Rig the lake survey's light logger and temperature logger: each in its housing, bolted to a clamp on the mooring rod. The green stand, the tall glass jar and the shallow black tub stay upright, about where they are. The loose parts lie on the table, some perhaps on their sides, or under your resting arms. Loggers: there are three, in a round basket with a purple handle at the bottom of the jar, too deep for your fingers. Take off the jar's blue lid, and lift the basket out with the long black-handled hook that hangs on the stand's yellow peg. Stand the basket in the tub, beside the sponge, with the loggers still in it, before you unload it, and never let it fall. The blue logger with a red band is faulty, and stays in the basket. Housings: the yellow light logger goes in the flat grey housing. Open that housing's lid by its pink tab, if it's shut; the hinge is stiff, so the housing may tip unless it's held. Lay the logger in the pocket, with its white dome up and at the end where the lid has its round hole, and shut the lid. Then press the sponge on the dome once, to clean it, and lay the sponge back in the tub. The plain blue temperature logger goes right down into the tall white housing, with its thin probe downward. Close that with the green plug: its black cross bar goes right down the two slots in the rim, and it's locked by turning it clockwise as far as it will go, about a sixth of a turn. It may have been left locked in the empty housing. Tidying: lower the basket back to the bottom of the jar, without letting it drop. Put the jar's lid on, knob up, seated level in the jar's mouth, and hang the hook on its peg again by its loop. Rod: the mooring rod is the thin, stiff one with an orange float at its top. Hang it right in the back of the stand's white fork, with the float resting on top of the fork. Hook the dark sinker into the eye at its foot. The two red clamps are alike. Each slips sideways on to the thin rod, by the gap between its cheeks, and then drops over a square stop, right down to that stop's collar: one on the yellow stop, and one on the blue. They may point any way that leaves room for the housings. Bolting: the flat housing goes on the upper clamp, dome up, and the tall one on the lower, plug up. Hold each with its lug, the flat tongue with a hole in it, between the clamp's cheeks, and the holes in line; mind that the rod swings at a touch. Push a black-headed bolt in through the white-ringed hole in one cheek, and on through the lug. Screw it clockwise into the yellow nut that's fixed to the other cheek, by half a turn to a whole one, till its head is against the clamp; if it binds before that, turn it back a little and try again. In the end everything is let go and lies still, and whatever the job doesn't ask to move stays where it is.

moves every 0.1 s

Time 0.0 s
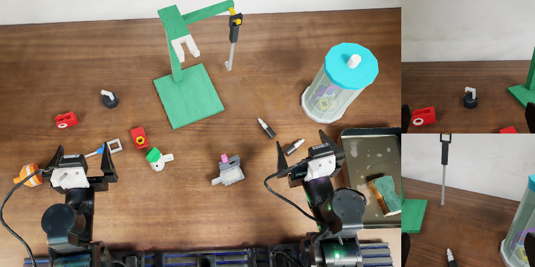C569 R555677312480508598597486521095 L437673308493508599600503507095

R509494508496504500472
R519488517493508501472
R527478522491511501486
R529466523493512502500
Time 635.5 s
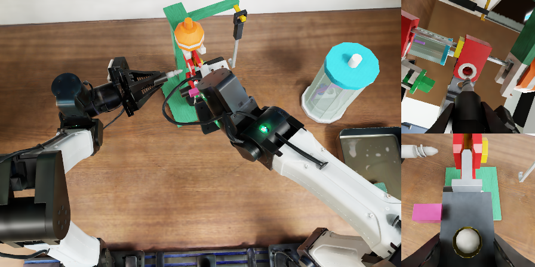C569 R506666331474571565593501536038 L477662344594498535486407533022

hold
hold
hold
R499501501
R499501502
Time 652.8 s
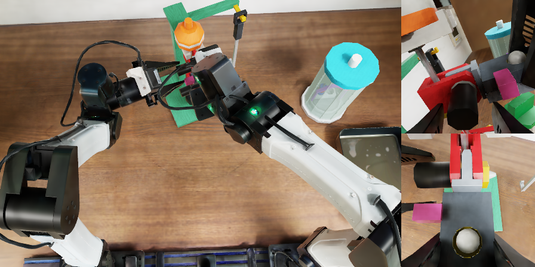C569 R503666338474571565593501536038 L490663347593501538535537414041

L500495500
L500497501
hold
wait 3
L503499502501500499500
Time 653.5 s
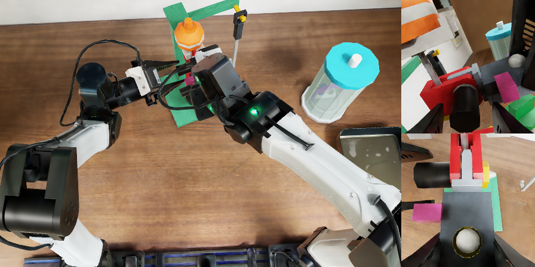C569 R503666338474571565593501535038 L490662347593500538535538414041

L506499502
L507501503501499498500
L506503503
L505506503
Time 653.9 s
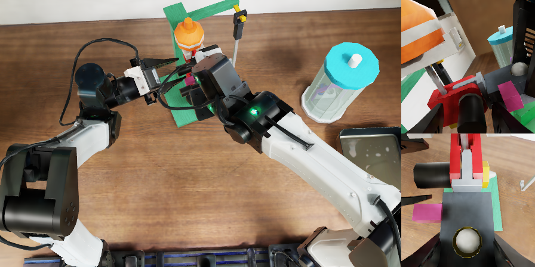C569 R503666338474571565593501535038 L490660347593497538535542416041

L505509503496500500500
L505509503496500500500
L505509503496500500500
L505509502497500499500
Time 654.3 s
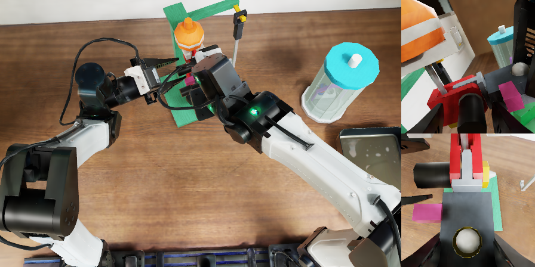C569 R503666338474572565593501535038 L490660347593498538535541416041

L504509502
L503508502
L501505501
L501502501
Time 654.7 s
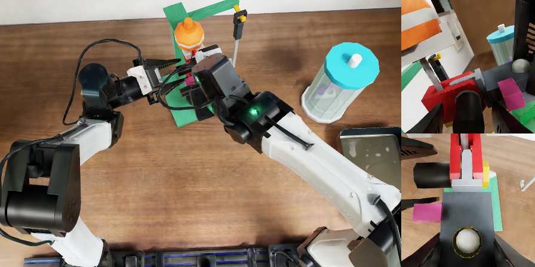C569 R503666338474572565593501535038 L491662347593498538535539415041

L500502500
hold
L500501499500500500460
L500501499500500501460
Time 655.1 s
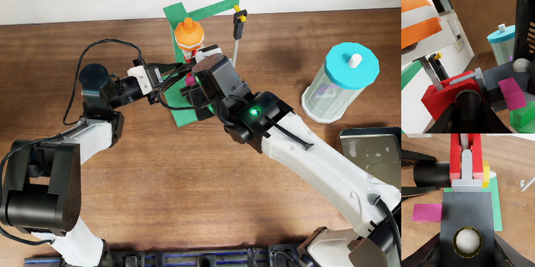C569 R503666338474572565593501535038 L491662347593498538536539415022

L500501499500500501479
L500501499500500500479
L500500499500500500479
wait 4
L500500500506499504490
L501500500512499507490
L501498500519499509490
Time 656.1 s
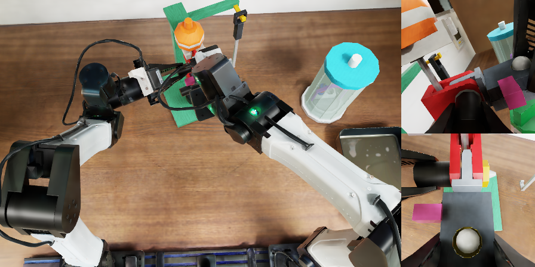C569 R503666338475572565593501536038 L491662347592499538535545418022

L501498500522500510490
L501498500524500510490
L501498500525500510490
L501499500518500508490
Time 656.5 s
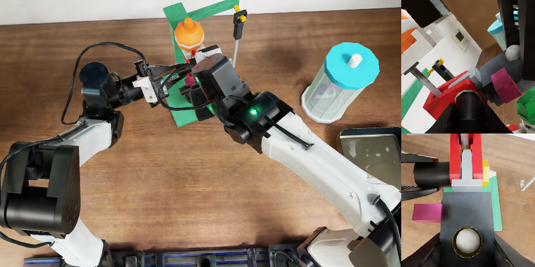C569 R503666338475572565593501536038 L491663347592499539530564429022

L501499500511500505490
L501498500506500503490
L501498500503500501490
L501498500
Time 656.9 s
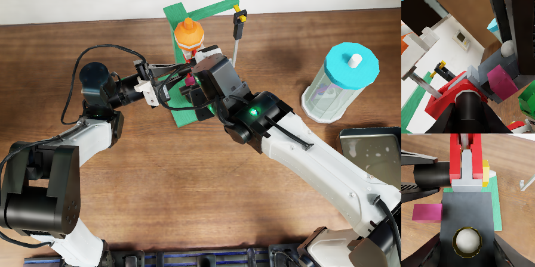C569 R503666338475572565593501536038 L491663347592499539528569434022

hold
hold
hold
L501498500
hold
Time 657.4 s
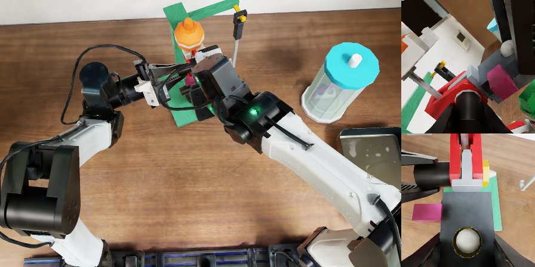C569 R503666338475572565593501536038 L491663347592499539528570434022

hold
L501499500500500500529
L501499500500500500529
L500498500501500500522
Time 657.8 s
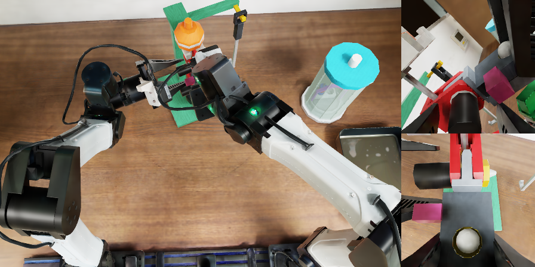C569 R503666338475572565593501536038 L492663347592500538528569433049

L497497501
L497497501
L497497501
L497497501
L498497500
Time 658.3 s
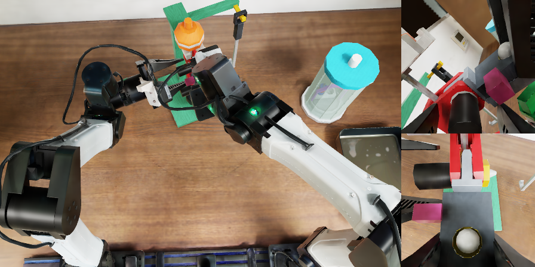C569 R503666338475572565593501536038 L492663347592500538528569433049

L499498500
L499498500
hold
R500499500501499500536 L494501499500499500500
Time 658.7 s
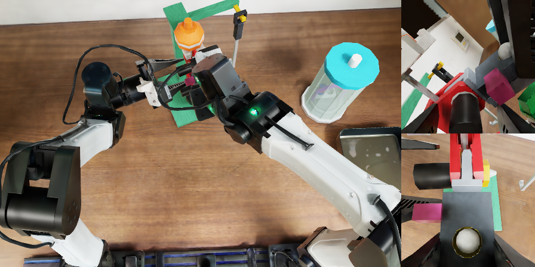C569 R503666338475572565593501536041 L492663347592500538528569434049

R500499500501499500536 L489503499499499500500
R500500499501499500529 L483504496
R500501498 L480505492
R500501498 L482506488
